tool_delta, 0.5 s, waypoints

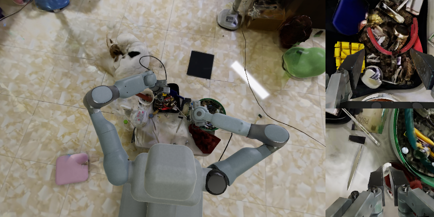R 212 1195 320, -1 99 17, 100 0 1, 9. L 25 1212 496, 34 94 -2, -6 0 -100, 61. Camera 1311, 1 95 32, 100 -1 0

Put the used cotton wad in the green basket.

R536591507499500510499 L527594508499501502491
